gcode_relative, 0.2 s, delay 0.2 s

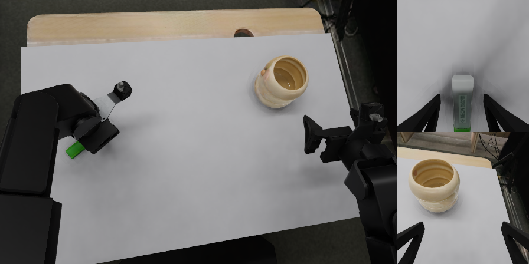R 603 -272 117, 83 -8 -55, 0 -99 14, 99. L 655 214 16, 3 -4 -100, -81 -58 0, 55. Base. Camera 504 96 609, 20 -17 -97, -15 -98 14

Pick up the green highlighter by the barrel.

T1 G91 G1 X0.0 Y0.0 Z0.0 A0.0 B0.0 C0.0 S48.9
T2 G91 G1 X-0.7 Y4.1 Z0.9 A0.9 B0.6 C0.0 S0.0
